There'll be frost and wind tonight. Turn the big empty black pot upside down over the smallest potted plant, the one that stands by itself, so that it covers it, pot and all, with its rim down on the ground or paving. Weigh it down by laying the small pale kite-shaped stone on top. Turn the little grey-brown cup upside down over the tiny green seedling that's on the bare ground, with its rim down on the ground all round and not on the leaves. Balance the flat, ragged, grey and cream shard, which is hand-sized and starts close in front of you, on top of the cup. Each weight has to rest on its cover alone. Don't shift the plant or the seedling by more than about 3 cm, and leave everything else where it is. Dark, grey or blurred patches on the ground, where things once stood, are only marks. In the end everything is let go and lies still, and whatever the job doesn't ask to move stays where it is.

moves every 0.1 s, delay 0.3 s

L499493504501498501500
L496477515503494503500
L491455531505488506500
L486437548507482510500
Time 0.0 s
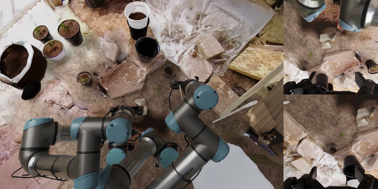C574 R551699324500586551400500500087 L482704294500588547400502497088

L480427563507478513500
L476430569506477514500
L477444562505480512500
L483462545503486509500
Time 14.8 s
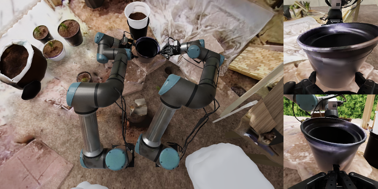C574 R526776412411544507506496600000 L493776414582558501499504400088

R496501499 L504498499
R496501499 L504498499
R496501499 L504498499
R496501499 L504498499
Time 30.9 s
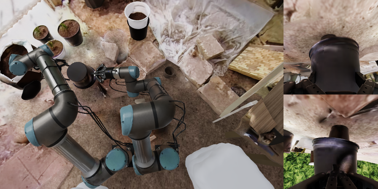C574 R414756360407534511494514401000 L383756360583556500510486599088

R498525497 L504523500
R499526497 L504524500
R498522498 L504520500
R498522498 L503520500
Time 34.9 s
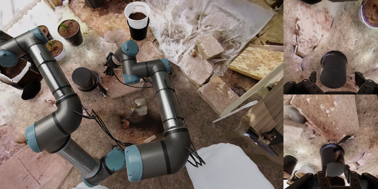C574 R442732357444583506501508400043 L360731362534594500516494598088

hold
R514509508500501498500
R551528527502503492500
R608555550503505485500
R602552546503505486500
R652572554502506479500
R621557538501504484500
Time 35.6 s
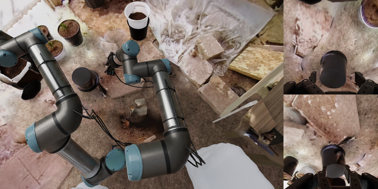C574 R446734360446584508500509400043 L360730362534594500517494598088

R592543526500503487500
R631557523499504483500
R604545515499503487500
R655564510496504481500
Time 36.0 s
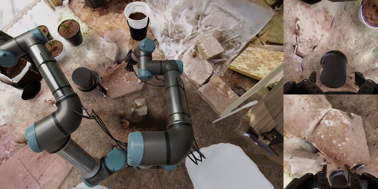C574 R475749372459590512497512401043 L360731362534594500517494598088

R624551504496503485500
R594538500497502489500
R616545490494502487500
R628549481493502486500
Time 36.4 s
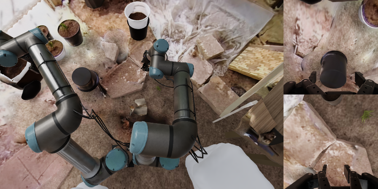C574 R503761378471595513496512401043 L360731362534594500517494598088

R609542482493501488500
R594536480494501490500
R561523485495501493500
R537514490497500496500
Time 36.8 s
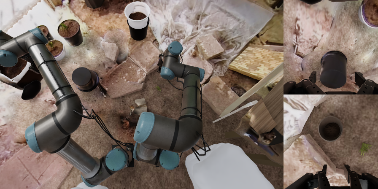C574 R531771377482598510495509401043 L360731362534594500517494598088

R520508494
R510505497
R505503498
R503502499
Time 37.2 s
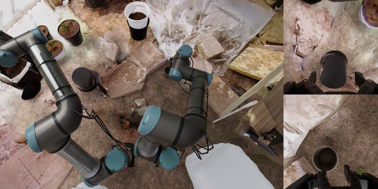C574 R548778373488599506495505400043 L360731362534594500516494598088

R502502499
hold
hold
hold
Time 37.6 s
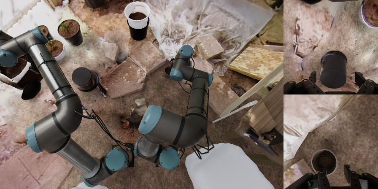C574 R550779373489599505495505400043 L360731362534594500516494598088

hold
L506505511500502501500
L522520542500508503500
L549542584500517506500
L547540579500516506500
L576560611500523508500
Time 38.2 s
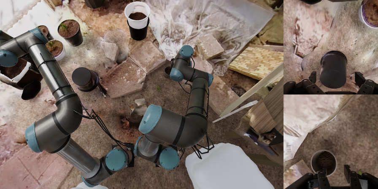C574 R550779373489599505495504400043 L360731363534594500517494598088

L563548586500518507500
L595567611501524509500
L578553585501519507500
L610569604502525509500
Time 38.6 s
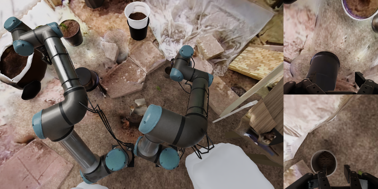C574 R550779373489599505495504400043 L371741382529596495530496595088

L588554578502519507500
L613565587502523508500
L587550564502517506500
L598554564502518506500
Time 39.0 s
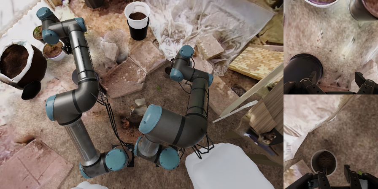C574 R550779373489599505495504400043 L392755406521597491547498588088

L586547551502515505500
L565535537502511504500
L543523523501508503500
L524513512501504502500
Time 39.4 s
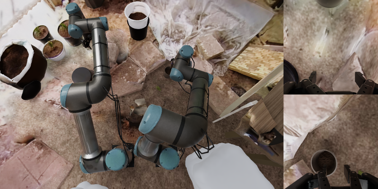C574 R550779373489599505495504400043 L414768424514598490561499579088

L512507506
L506504503
L503503501
L501503500
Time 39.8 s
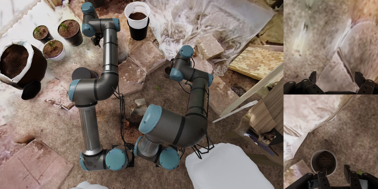C574 R550779373489599505495504400043 L427774431511599491567500575088

hold
hold
hold
hold
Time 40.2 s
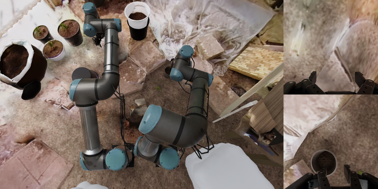C574 R550779373489599505495505400043 L428775432510599491567500574088

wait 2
L500505501499501499500
L501511501498503498500
L502516502497504497500
L502515502497504497500
L501517502497503496500
L501518501496502496500
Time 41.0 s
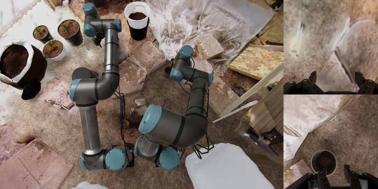C574 R550779373489599505495505400043 L428777432511599490568500574088

L501518500496501495500
L501518500496500495500
L501517500496500496500
L500516500496500496500
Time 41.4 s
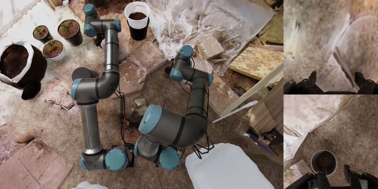C574 R550779373489599505495505400043 L428781432513598487570500572088

L500515500497500497500
L500514500497500497500
L500513500498500497500
L501510500498500498500
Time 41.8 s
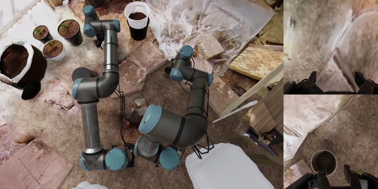C574 R550779373489599505495505400043 L429785432517597483570500572088

L501509499
L501508499
L501507499
L501507499
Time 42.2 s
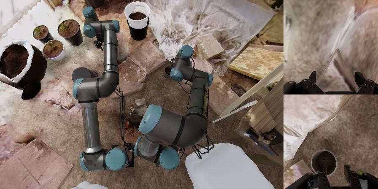C574 R550779373489599505495505400043 L429789432519596481570500572088

L501507499
L502505499
L502504499
L502501500
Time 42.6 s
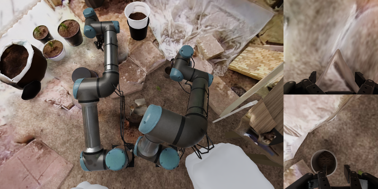C574 R550779373489599505495505400043 L429791432519596480570501572088

L502501500
L502501500
L502500500
L502500500
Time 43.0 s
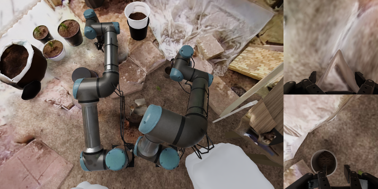C574 R550779373489599505495505400043 L429793431519596480570501572088

L502500500
L502500500
L502500500
L502501500
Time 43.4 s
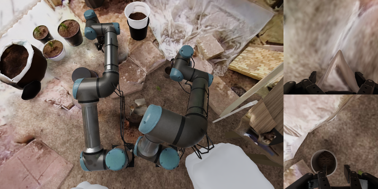C574 R550779373489599505495505400043 L429794431519596480570501572088

L502501500
L502501500
L502501500
L502501500
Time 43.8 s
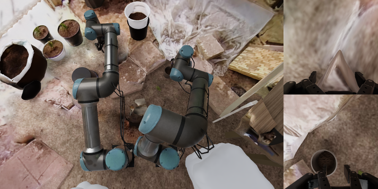C574 R550779373489599505495505400043 L429794431520596481569500572088

L502501500
L502501500
L502501500
L502501500
L502501500
L502501500
L502501500500500500460
L502500500500500500460
L502500500500500500460
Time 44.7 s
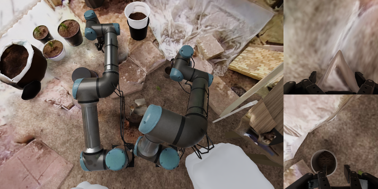C574 R550779373489599505495505400043 L429794431520596481569500572088

L502500500
L501499499498501500460
L501499499499501500460
L501499499499501500460
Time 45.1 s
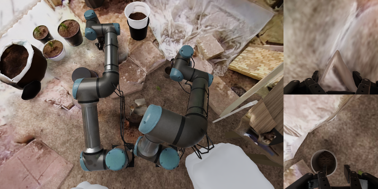C574 R550779373489599505495505400043 L430794432520596482569499572079

L501499499499500500460
L500498498
L500497498
L500493495
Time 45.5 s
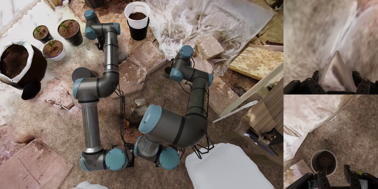C574 R550779373489599505495505400043 L430794432520596481570500572078

L499490494
L499484489
L498477487
L497468483
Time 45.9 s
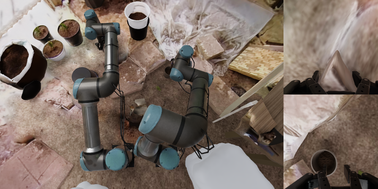C574 R550779373489599505495505400043 L430794431520596481569500572078

L496461480
L495452473
L494443469
L493433462
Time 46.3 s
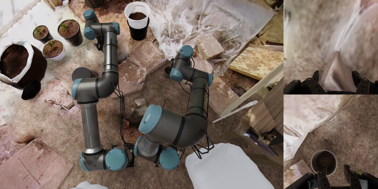C574 R550779373489599505495505400043 L429790428520596479569501572077

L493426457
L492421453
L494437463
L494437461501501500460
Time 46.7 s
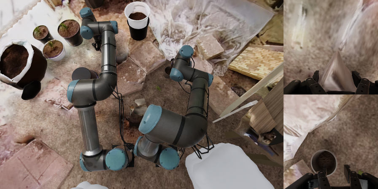C574 R550779373489599505495505400043 L428779421520596480569501572077

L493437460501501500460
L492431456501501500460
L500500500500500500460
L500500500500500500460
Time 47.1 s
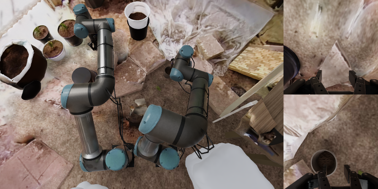C574 R550779373489599505495505400043 L427762411520596480569501572063

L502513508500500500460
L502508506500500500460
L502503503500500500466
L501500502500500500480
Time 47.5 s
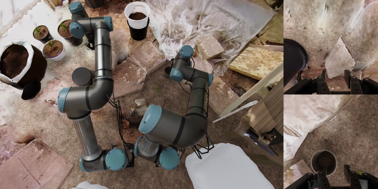C574 R550779373489599505495505400043 L426755406520596480570500572040

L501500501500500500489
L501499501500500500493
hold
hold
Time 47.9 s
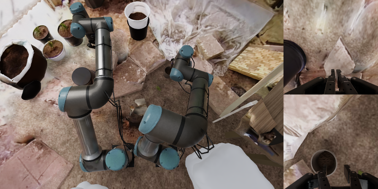C574 R550779373489599505495505400043 L426757407520596480570501572004

hold
hold
hold
L500506502501500501540
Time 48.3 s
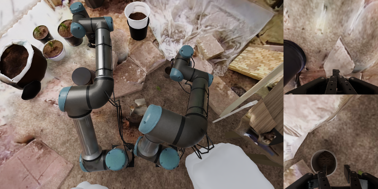C574 R550779373489599505495505400043 L426757407520596480570501572000

L501512505502500501540
L501517507502500502540
L501520508503500502540
L501516507502500502540
L501517507502500502540
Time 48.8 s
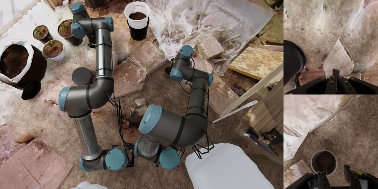C574 R550779373489599505495505400043 L426758408520596481570500572006

L501516507502499502540
L501518508502499502540
L501518508502499502539
L501517507502500502525
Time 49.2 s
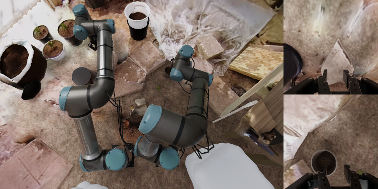C574 R550779373489599505495505400043 L427762410518597483570500572045

L501516506502500502512
L500515506502500502508
L500513505
L500512505
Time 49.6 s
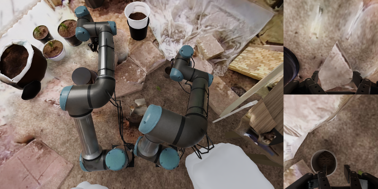C574 R550779373489599505495505400043 L427766412517597484569500572083

L500511504
L500511504501500501500
L500510503
L500509503
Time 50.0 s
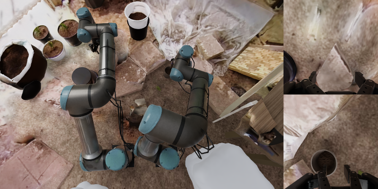C574 R550779373489599505495505400043 L427769413515598486569500572088

L500508503501500501500
L500507503
L500507502
L500506502
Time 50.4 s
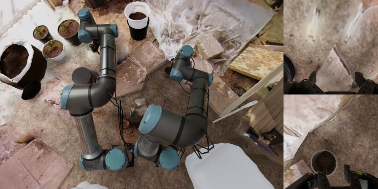C574 R550779373489599505495505400043 L427771414515598486569500572088

L500506501501500501500
L500505501
L500505501
L500504502
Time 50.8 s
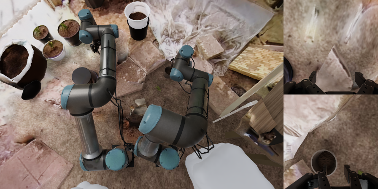C574 R550779373489599505495505400043 L427772415514598487569499572088

L500503502
L500503502
L500504502500500501500
L500505502
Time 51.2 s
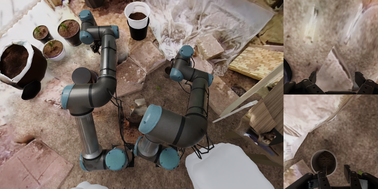C574 R550779373489599505495505400043 L428773415514598487569499572088

L499505502
L499504502
L499503501
L499502501
